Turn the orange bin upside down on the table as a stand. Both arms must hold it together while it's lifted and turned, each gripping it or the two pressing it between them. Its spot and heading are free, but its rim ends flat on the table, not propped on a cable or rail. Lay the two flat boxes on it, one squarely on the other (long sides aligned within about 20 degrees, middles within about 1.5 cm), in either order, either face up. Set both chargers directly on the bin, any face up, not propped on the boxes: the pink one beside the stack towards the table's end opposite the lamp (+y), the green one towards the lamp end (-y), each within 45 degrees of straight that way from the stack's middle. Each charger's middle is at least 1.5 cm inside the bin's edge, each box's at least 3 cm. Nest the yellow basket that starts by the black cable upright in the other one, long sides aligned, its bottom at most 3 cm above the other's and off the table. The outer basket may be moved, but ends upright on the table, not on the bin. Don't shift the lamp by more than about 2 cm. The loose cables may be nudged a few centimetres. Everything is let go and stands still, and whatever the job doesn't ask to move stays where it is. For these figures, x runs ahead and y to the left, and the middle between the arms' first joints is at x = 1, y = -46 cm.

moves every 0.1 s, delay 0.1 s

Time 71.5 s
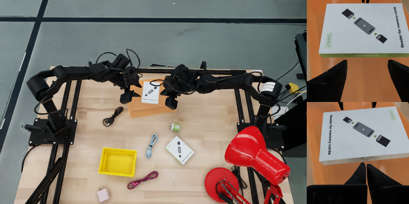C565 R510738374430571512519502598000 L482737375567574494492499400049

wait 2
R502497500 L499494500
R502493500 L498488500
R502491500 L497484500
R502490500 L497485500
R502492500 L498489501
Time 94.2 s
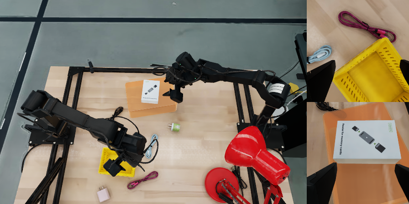C565 R513723373433574504509503600068 L472727281519595475429496430078

L455500450508518505500
L456499457508518504500
L460499465508516503500
L464499472507513502500
L470499479505510501500
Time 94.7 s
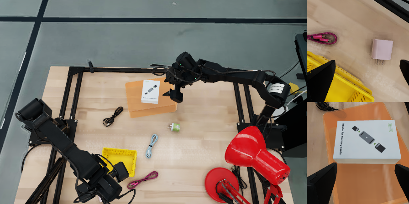C565 R513723373433574504509503600068 L453726263507598483413498451078

L478500486504507500500
L487499493502504500500
L496499498
hold
hold
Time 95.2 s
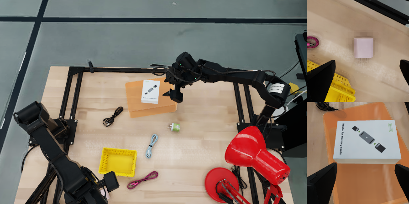C565 R513723373433574504509503600068 L445726258506599488409500459078

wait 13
R501504490498500498500
R506513464494502490500
R515522434492504481500
R528525418493506474500
R539523422498506473500
R540516440502505478500
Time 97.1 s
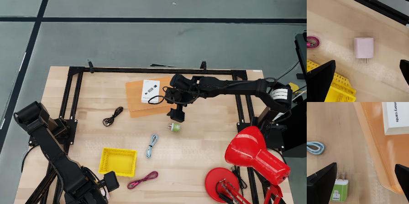C565 R520731347455589500515508599068 L445726258506599488409500459078

R529509465503503486500
R513503487502501494500
R503500498
hold
hold
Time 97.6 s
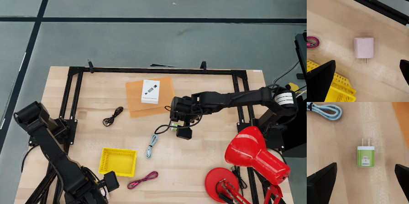C565 R529734333471596503520503598068 L445726258506599488409500459078

hold
R499505501 L500506499501500500500
R499509500501500502500 L500512499502500501500
R499512500 L500516499503500502500
R499510500 L500512500
R498508500 L500511500502500501500
R499510500500500502500 L500514499503500501500
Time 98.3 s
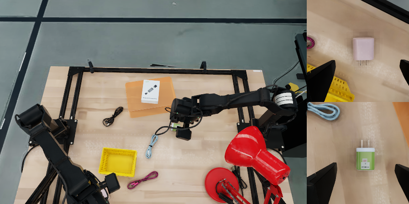C565 R529738334469595504519502598068 L445731258504599491409499459078

R499513500 L501516499503500501500
R499513500 L501516499503500501500
R498512500500500501500 L501515500503500501500
R499511500 L500512500
R499509500500500501500 L500513500502500501500
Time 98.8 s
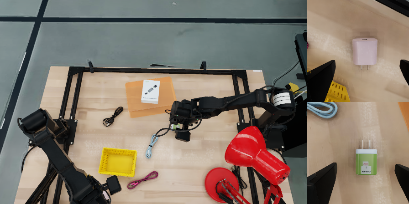C565 R528744334467594504519502598068 L445738257502600495409500460078

R499508500 L500514500502500501500
R499510500 L500516500503500502500
R499510500500500501500 L501515499503500501500
R499508500 L501513500
R498509500 L500513500501499501500
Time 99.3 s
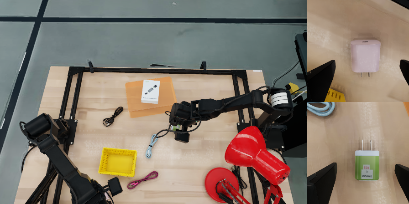C565 R528748334465594505519502598068 L445745257501600499408500460078

R498511500 L500515500
R498510500 L500513500
R498510501 L501512500
R497511501 L500514500
R498510500 L500513500
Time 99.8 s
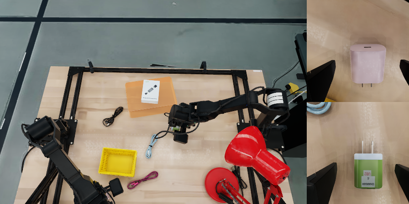C565 R527753334465594505520502598068 L445751257500600500409500459078

R499505500500500500460 L500506500501500500460
R500502500500500500460 L499502500501500500460
R500501499500500500464 L500500500500500500465
R500500499500500500484 L501501500500500500484
R501500500500500500489 L500501501500500500489
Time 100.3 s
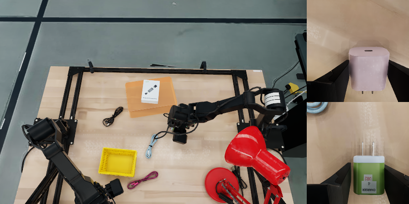C565 R526754334465593505520502598032 L445753257500600500409500459043

R500500500500500500489 L500500500500500500489
R500500500500500500489 L500500500500500500489
R500494500 L500495501
R501488500 L500490501
R500485500 L500486500
R499484500 L499486500
R499490500 L499491500
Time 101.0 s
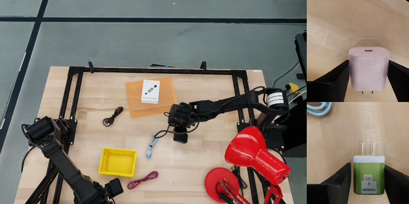C565 R527750334465594505520502598032 L445749257500600500409500459043

R500490500 L500491500
R500487500 L500489500
R500483500 L500485500
R499483500 L500486500
R500484500 L499486501
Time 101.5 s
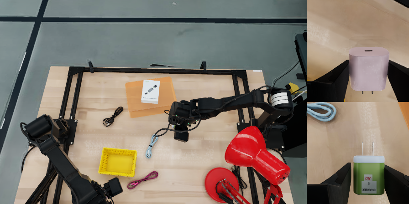C565 R527744334465594505520502598032 L445743257500600500409500459043

R500484500 L500486500
R499485500 L499487501
R499491500 L500489500
R500497500 L500490500
L500491500
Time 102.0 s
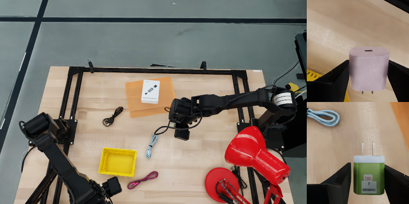C565 R527739334465594505520502598032 L445738257500600500409500459043

L500492500
L500493500
L500494500
L500494500
L500494500
